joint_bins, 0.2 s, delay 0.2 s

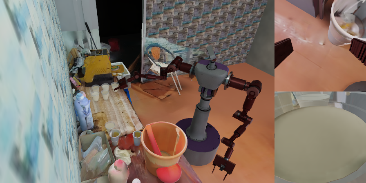R joints 86 -54 -36 -88 40 36 -1, 403 -960 54, 67 -61 -42, -68 -73 -1, 91. L joints 75 89 -77 -82 9 46 -17, 522 394 -263, 59 -1 -81, -1 -100 1, 92. Base. Head -55 40. Camera 1663 388 1240, -65 -51 -56, -62 78 0

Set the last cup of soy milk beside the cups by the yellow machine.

121 123 133 116 128 132 129 254 128 128 128 128 128 128 128 255 128 128 128 128 128
